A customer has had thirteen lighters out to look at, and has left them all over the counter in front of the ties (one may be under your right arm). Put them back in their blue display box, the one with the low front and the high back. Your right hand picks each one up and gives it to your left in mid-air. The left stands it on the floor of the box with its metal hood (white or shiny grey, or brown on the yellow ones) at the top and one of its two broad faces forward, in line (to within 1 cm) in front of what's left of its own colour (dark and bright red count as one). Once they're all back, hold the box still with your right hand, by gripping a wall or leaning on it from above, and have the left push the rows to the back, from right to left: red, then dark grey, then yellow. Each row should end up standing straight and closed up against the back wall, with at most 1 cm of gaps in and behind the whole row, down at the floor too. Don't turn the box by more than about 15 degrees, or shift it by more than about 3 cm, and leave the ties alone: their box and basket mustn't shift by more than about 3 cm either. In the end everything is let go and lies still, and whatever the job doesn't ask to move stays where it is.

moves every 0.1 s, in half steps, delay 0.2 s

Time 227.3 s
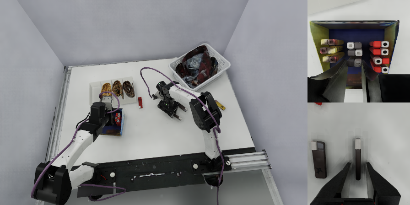C560 R526743367497600502437500422019 L434723353506570571600498494023

R502498500500500500491 L500504500
R502498500500500500491
R500498500500500500491
R500480500 L502480502506500499500
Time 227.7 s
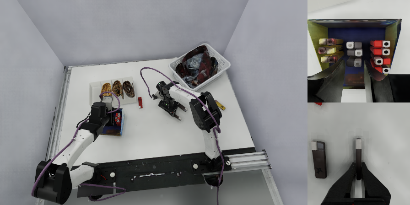C560 R526743367497600502437500422010 L434725352505572570600498494030

R500460500 L502464504514500497500
R494428498500510502491 L502438504523500494500
R486396499501518506491 L502416504531502493500
R468390495503538516490 L502430502527502494500
R457396486500556522491 L500452500518500496500
